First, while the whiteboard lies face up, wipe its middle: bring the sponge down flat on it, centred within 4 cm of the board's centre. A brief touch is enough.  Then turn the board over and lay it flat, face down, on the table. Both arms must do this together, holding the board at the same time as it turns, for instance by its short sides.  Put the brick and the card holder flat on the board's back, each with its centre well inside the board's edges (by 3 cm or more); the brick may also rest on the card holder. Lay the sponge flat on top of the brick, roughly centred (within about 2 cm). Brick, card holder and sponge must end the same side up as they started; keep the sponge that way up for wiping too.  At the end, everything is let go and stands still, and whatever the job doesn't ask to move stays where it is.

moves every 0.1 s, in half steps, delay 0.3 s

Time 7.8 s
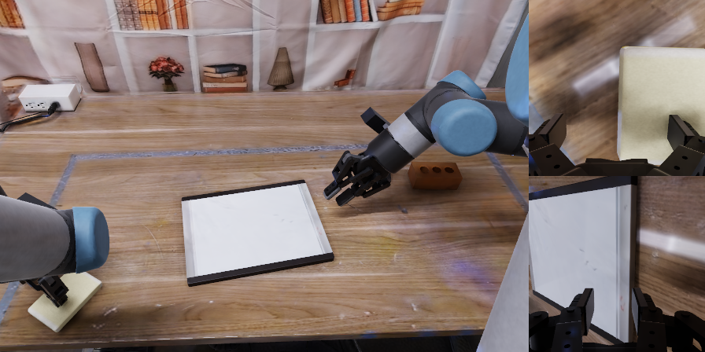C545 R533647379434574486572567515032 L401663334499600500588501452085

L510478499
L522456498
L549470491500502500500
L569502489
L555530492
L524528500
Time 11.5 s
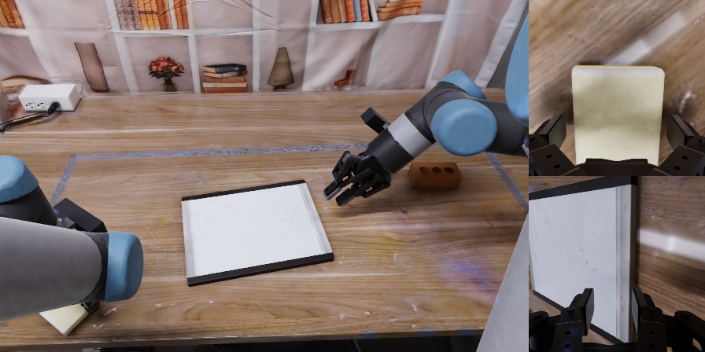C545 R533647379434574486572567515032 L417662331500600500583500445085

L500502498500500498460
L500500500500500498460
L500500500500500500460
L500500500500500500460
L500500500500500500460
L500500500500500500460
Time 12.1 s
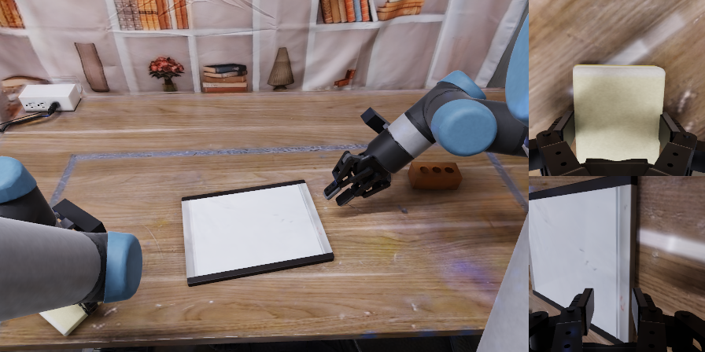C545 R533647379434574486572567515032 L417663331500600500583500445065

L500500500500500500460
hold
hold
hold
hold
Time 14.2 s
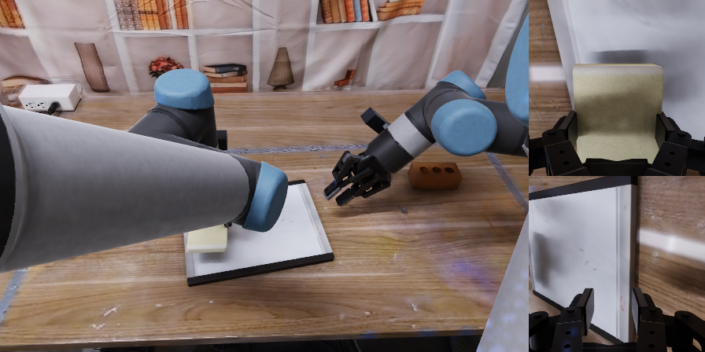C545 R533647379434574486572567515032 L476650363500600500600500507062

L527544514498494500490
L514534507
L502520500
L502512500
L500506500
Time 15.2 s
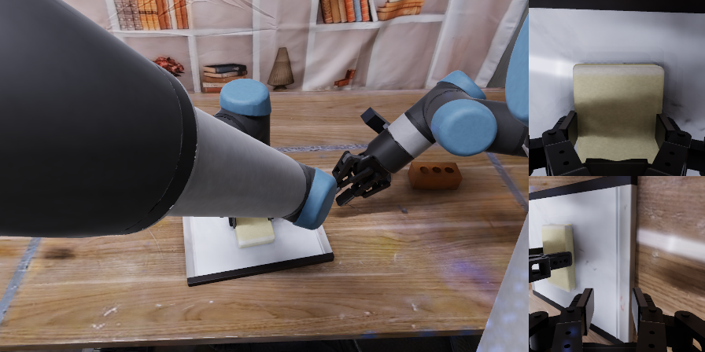C545 R533647379434574486572567515032 L493660372500600500598500522062

hold
hold
L500504500
L500504500
L500504500
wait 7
L496482498
L492460495
L451442486
L409436480
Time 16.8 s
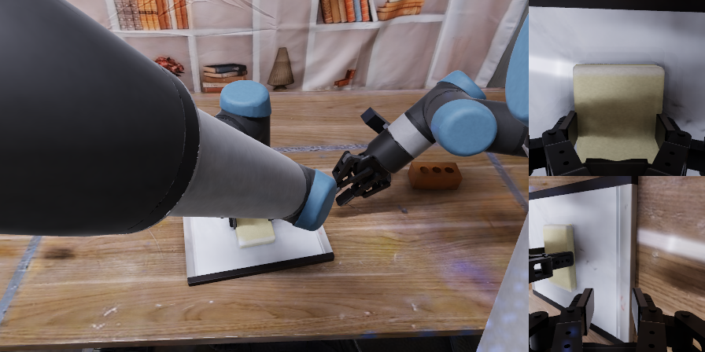C545 R533647379434574486572567515032 L493660372500600500598499522062

L368450471
L358466466
L350488463
L352498463
L356518466
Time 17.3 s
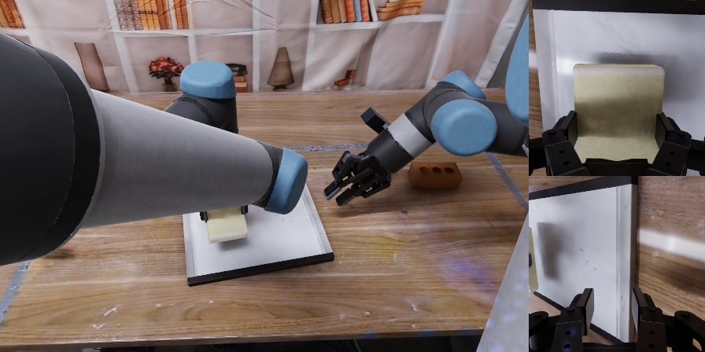C545 R533647379434574486572567515032 L476650368500600499598500522062

L362532468
L399544477
L435550485
L476542494
L488532497
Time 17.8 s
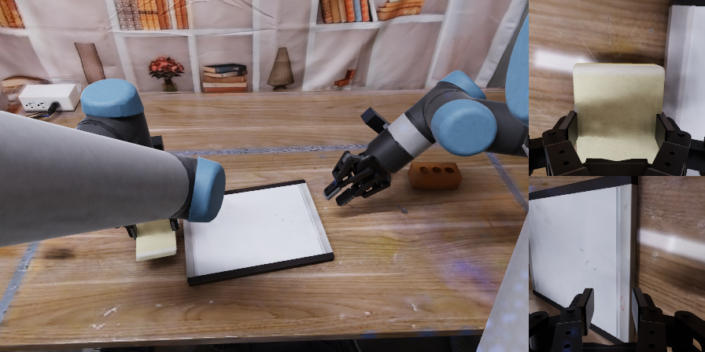C545 R533647379434574486572567515032 L445654360500600500598500522062

L498516500
L498510500
L498502500500500500523
L498500500500500500523
L498500500500500500523
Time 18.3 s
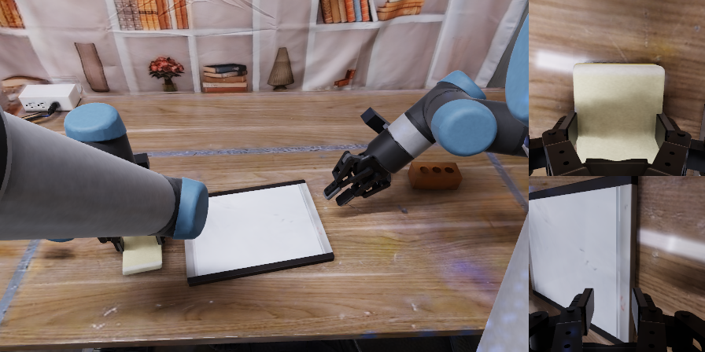C545 R533647379434574486572567515032 L439661358500600500598500522062

L498500500500500500517
hold
hold
hold
L500472500
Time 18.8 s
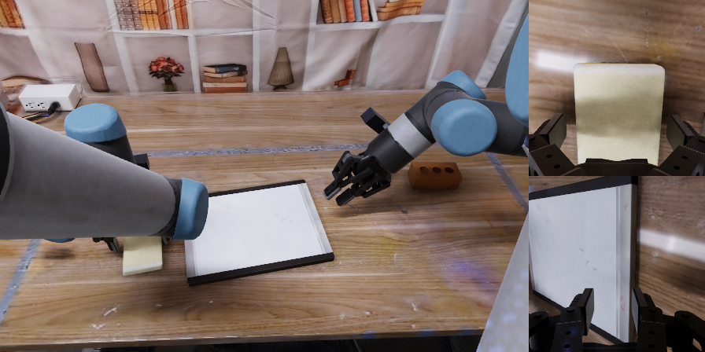C545 R533647379434574486572567515032 L439662358500600500598500522085

L500446500
L515414509508500469460
L533404518517502435460
L556422530522502409460
L572448537523502405464
L564492533517502425480
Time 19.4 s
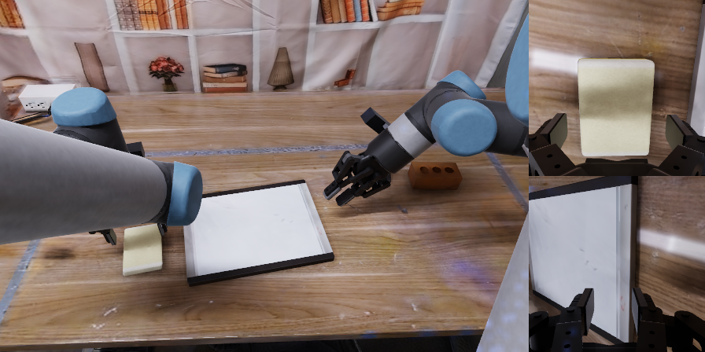C545 R533647379434574486572567515032 L441652359510599501597490522075

L546516525512502443490
L521522514506500474500
L508510507503500488500
hold
hold
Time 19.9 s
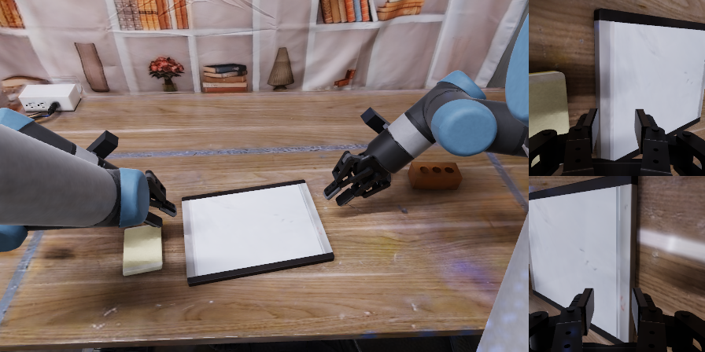C545 R533647379434574486572567515032 L453647365564576513575435515032

hold
hold
R494508498503500490500 L506508502499500510500
R490518497505500480500 L512516501497500518500
R474538496509500461500 L526538500491500539500
R464552497512502449500 L536554499488500551500
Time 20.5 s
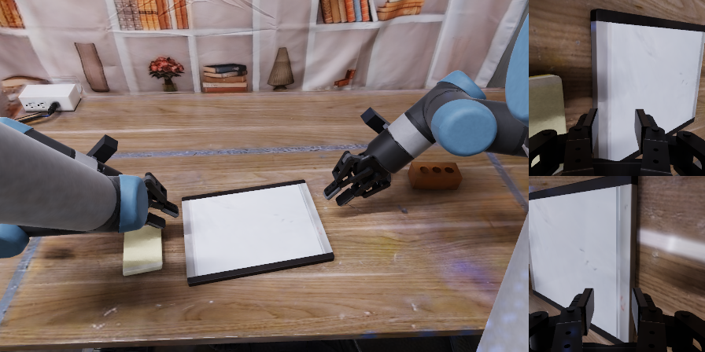C545 R533648379435574486573567515032 L454647365565575513573433515032

R458552499512502449500 L540556501490500551500
R462544501509502461500 L534548500493500540500
R472526502503500480500 L526526502497500520500
R480514499503500492500 L520516499497500510500
R490502499 L514504501
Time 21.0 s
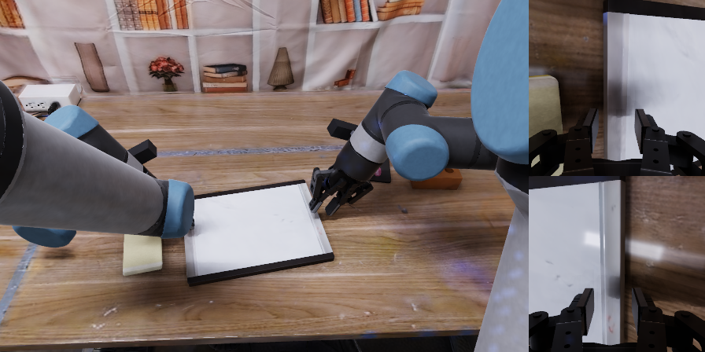C545 R527657378461592492590540519032 L459657365539592508590460519032

R490500499 L512502501
R490498499 L510502501
R488500497 L512502501
R488500497 L512502501
R488500497 L512502499
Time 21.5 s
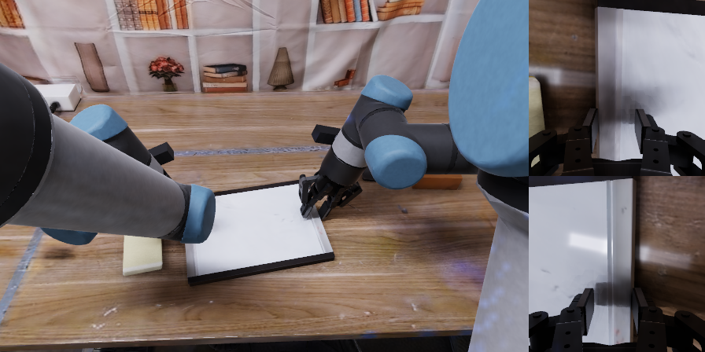C545 R524659378467594494592534519033 L462659366533594507592466519032

R488498495 L512502499
R488498495 L512502499
R488498495 L512502499
R488500495 L512502499
R488500495 L512502499
R488498495 L512502499
R486480495 L508484499
R482462495 L506466496
R445450486 L469452488
R411452478 L435452481
R380468469 L402464475
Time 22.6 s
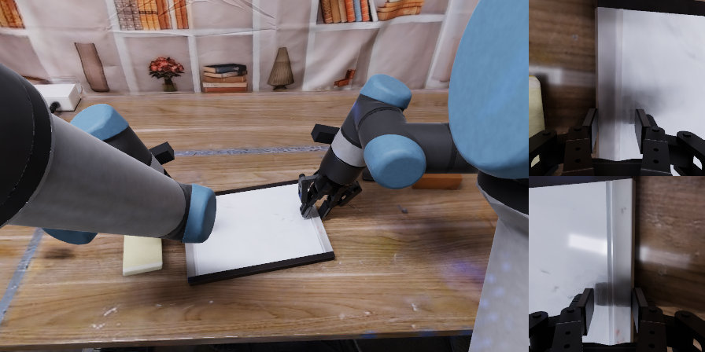C545 R524658378467594494592533519033 L462658365532594507592467520032

R374480469 L398478473502500496500
R370494469500496502500 L394490472
R370496469 L394494472
R378514471 L402502473
R386526472 L408508475502500498500
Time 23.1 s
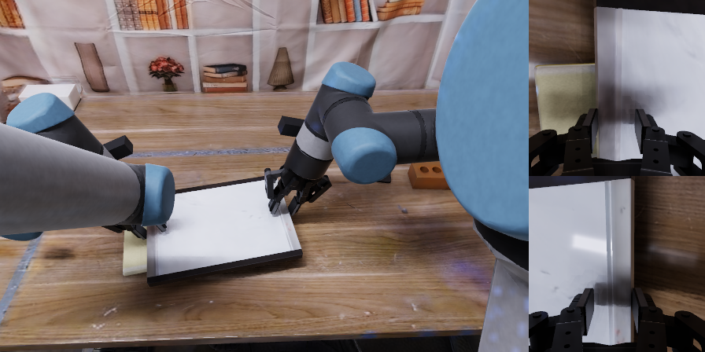C545 R505651374468594494592533519033 L444652360532594507592467520032

R425538483 L447514486
R459538489 L480516497
R492526499 L496512502501502490500
R502512498 L486508497503502484500
R502502498 L482504495509500459500
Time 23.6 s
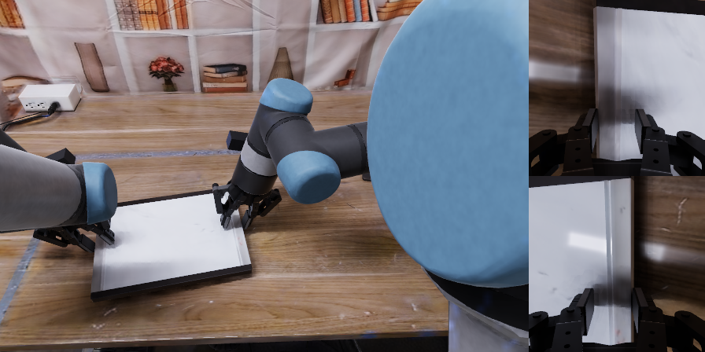C545 R484657369468594493592533520033 L423654355532594508592467521032

L484506495514500439500
L486508497518500423500
L488510497518500423500
L492510499512500441500
L494508500509500457500
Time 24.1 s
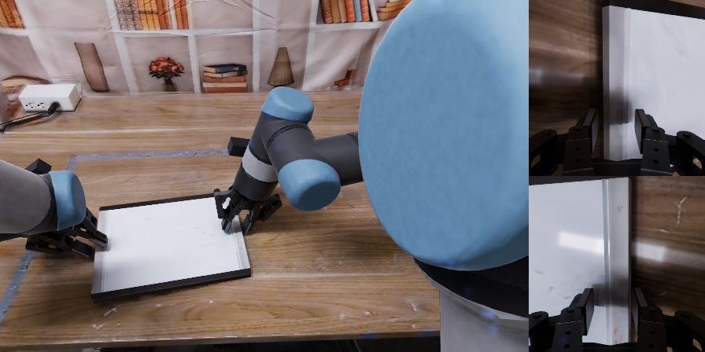C545 R484659369467594493592534520033 L419656354561578514576437517032

L498504500505500480500
L498502500503500492500
hold
hold
hold
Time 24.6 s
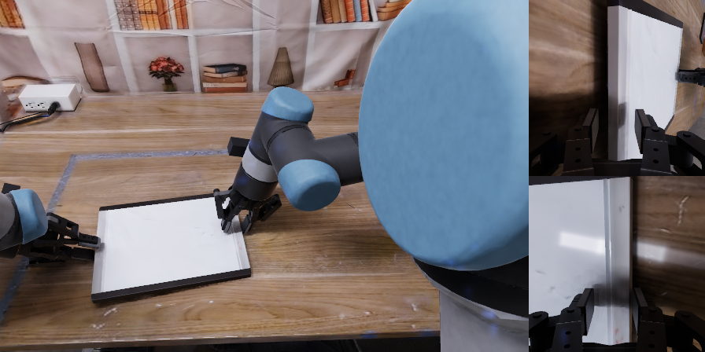C545 R484659369467594493592534520033 L418657354582554519553416512032

hold
L512502503
L524504506
R502500502 L534502506500500496500
L536498507501500492500
R506494502498500506500 L528492504503500484500
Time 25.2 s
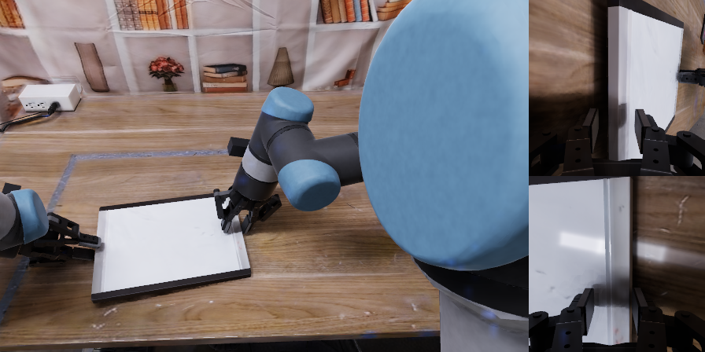C545 R484659369467594493592534520033 L419657354582555519553416512032

R508490503497500512500 L520488501503500480500
R518470505491500537500 L508478501506500470500
R524454506488500559500 L504470500506500466500
R528434508482500583513 L498466500508500467468
R524426506482500589513 L496468500506500472468
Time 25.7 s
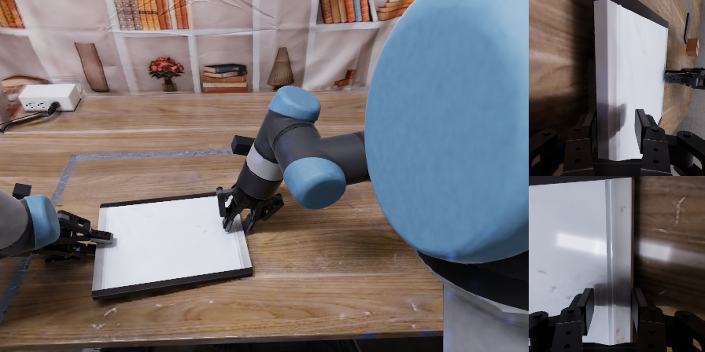C545 R485658369462592491590539520033 L425655355587546520545411510032

R522430508482500589512 L494468500506500474469
R520440507482500583500 L494468500506500476485
R516458507485500567500 L496470500506500476488
R512466505488502553500 L496474500506500478488
R508478505491500539500 L496476500505500480488
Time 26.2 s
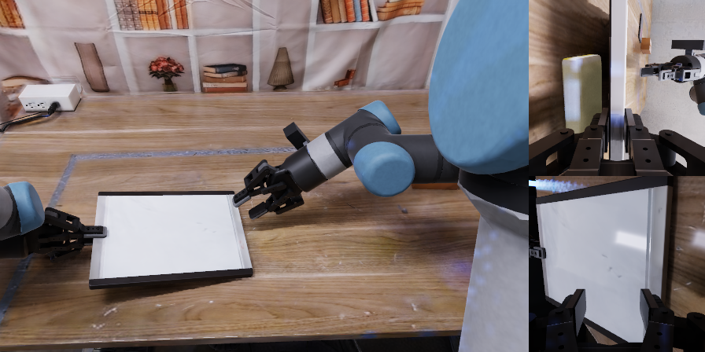C545 R489644369416551481549586511045 L425647355595524521523403505012

R506484504491500535500 L494478500505500482490
R504496506494500532500 L496478500503498484490
R504502504494502528500 L496478502503498484490
R504506504497502520500 L498480500503498488490
R504506502497500514500 L496482502503500492490
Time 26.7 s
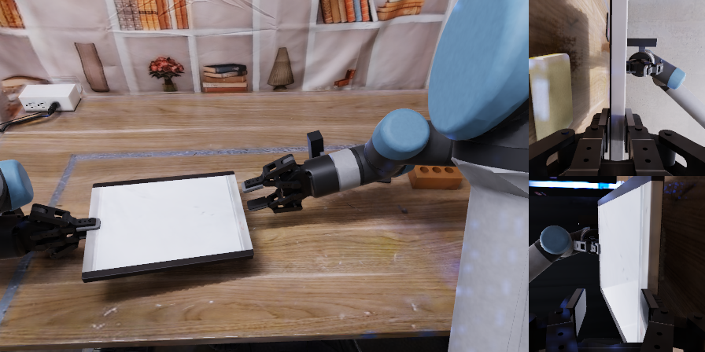C545 R491637370403513478513599503045 L424641355597507521507400502012

R496504502500500506500 L498492500
R486502499
R472500496
R462498493
R464496493498500500460
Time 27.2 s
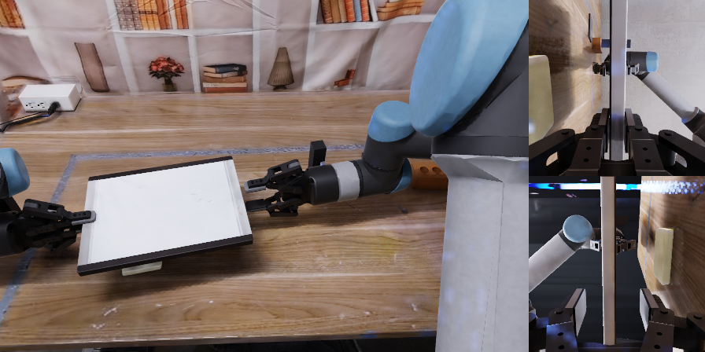C545 R490637370402501478500600501045 L424637355598500522500400500012

R470496494500500500460
R486498497500500500460
R494498500500500500471
R500498502500500500486
R500498502500500500488
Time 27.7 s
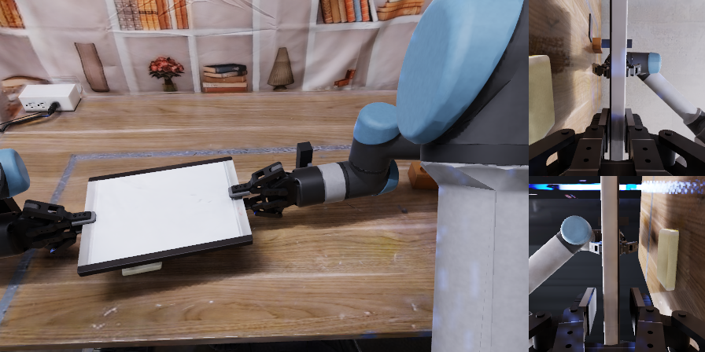C545 R484637369402501478501600500022 L424637355598500522500400500012

R500498502500500500488
R500498502500500500488
R502498502486500497490 L500500500486500497490
R502498500472500494490 L502498500472500494490
R512492501439502488490 L510492505439502486490
R520486501417504482490 L517486511417504482490
R540474501393508480490 L535474521395508479490
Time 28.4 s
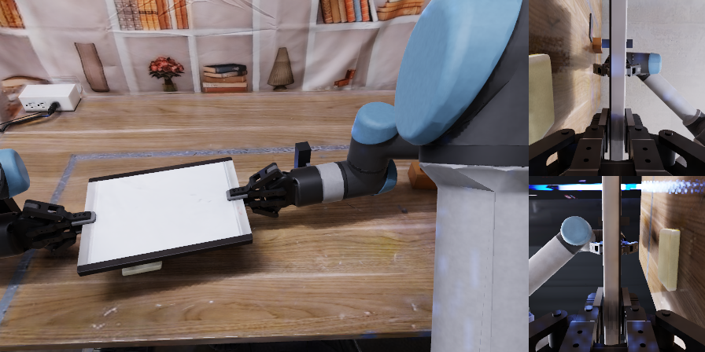C545 R483637369402500478501600496012 L424637355598500522499400504012

R552468500389512480490 L544466527389512480490
R568464499385516482490 L562462536385516482490
R572466499385518484490 L567462541385518484490
R582474500385520488490 L577470546387520488490
R584480500386522492490 L579476548386522492490
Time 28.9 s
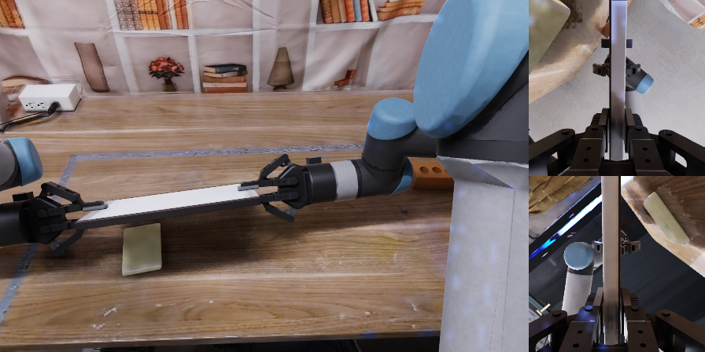C545 R490632369401500484511572432012 L430634358599500516489428569012

R586496498386522496490 L585494548386522496490
R586508498386522500490 L585506548384522500490
R582524500383520504490 L583522546383520504490
R578532500383520506490 L581530546383520506490
R570538499385518510490 L571538539385518510490
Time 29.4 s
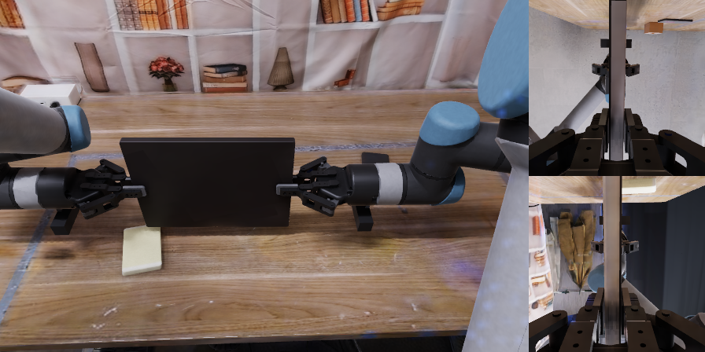C545 R508628369400500500500490401012 L447629368600500500500510599012

R564540499385518514490 L566540537385518512490
R548536499387514516490 L550534528387514516490
R538530499388510518490 L541528521390510518490
R522520500413506514490 L523516510413506516490
R514512499435502511490 L514510507435502511490
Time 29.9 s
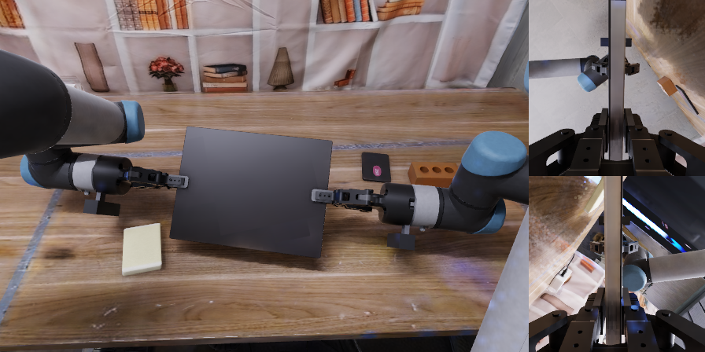C545 R523636368401500515492415448012 L463636377599500485508585552012

R504510498468502502518 L504508502469500510518
R504512498484500497518 L504510502487500509518
R502520500497502486518 L504516500503500514518
R500524500497500482510 L504520500505500518509
R498530500496500476500 L504526498504500524500
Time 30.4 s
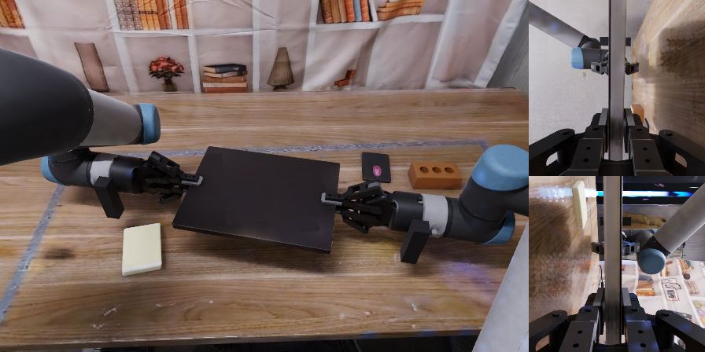C545 R527639368402502518498400500016 L467640380598501482499600500016

R498534500494500473500 L506528498504502526500
R498540500492500469500 L506534498506502532500
R498544498492500465500 L506536498508500535500
R498550498491500459500 L504540500509500543500
R498554496489500453500 L504542500509500547500
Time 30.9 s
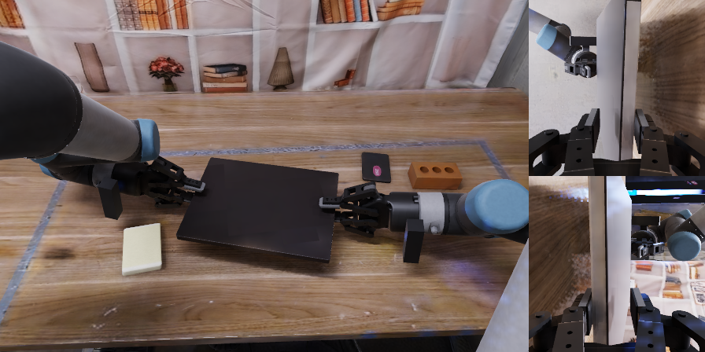C545 R527646369403518518482402503030 L467647380597518482483598503030

R508544495489500453500 L496534502509500549500
R517532493491500455500 L486524503509500545500
R523518494493500461500 L480508505507500539500
R521512493494500466500 L480502505508500535500
R531496492494500470500 L474488504506500530500
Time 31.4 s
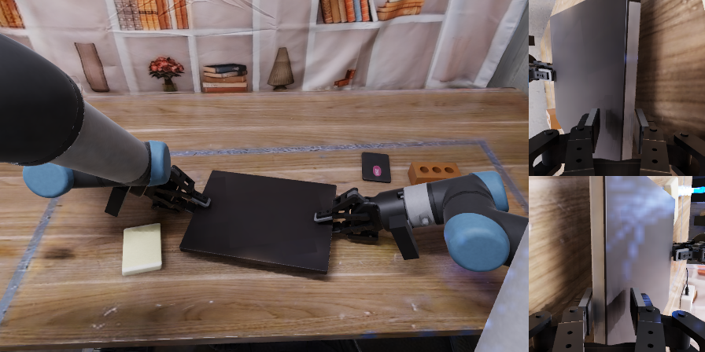C545 R528655369415550516451413509030 L467657380585550484451587509030

R539482493494500470500 L466478506506502528500
R528482494495500482500 L475478506505502518500
R512492497499500492500 L490484503503500508500
L502492502
L502492500
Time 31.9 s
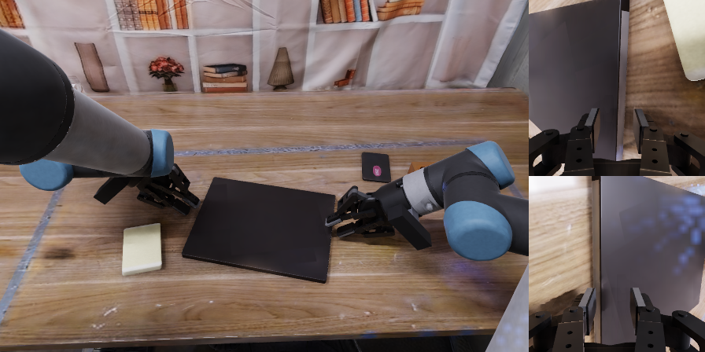C545 R535655367432572513429431513030 L459657381569571487430570513030

L502494502
L502494502
L502496500
L502496500
hold
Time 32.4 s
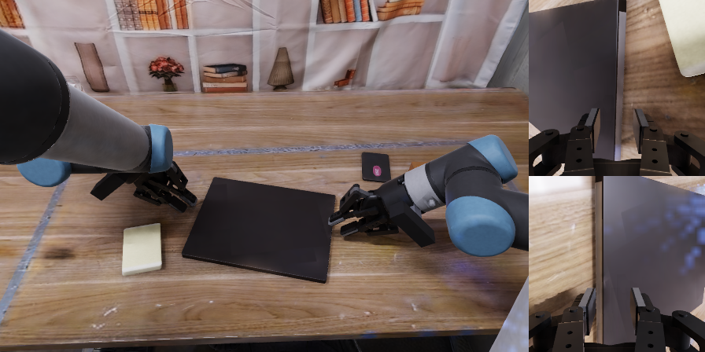C545 R535655367432572513429431513030 L459656381568572488429570513030

hold
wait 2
R506478502502496498540 L500480500500498504540
R510456507502492496540 L498460498500498506540
R544438531511466485540 L479436478498486530540
R576438554520444475540 L459428459498476550540
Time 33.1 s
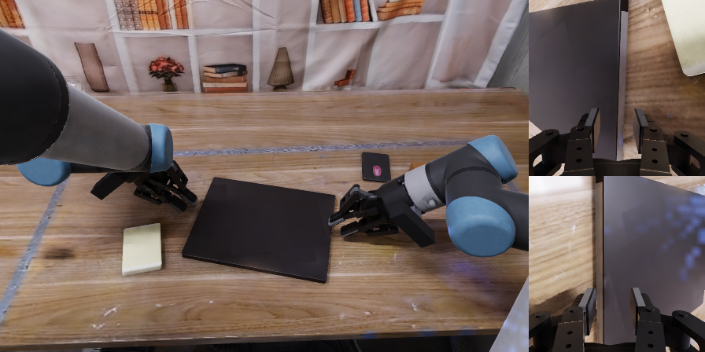C545 R535655367432572513429431513030 L459656381568572488429569513030

R599446569528424468530 L442434444499464570529
R597458567528420468518 L436448439499464574516
R592472565526418466506 L431468433499462574500
R588478562526418466500 L427476429499464572500
R584484560526420466500 L440500442500474552500
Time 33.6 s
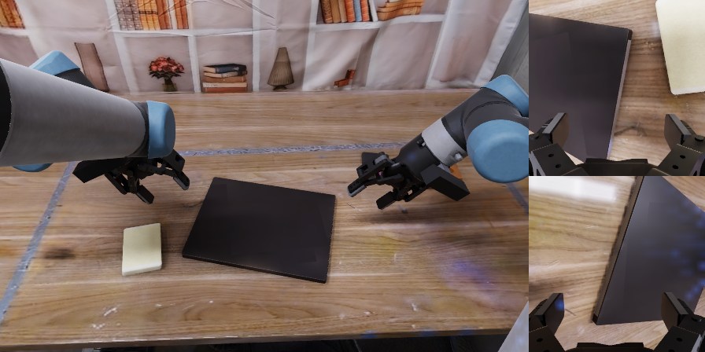C545 R549643375442581499421443478082 L452642374543590496410543500083

R584486560526418466500 L457514455499482536500
R586488562526418466500 L479520478499492516500
R588488564526418466500 L491510489499496508500
R597494571526420468500
R603496575526422468500
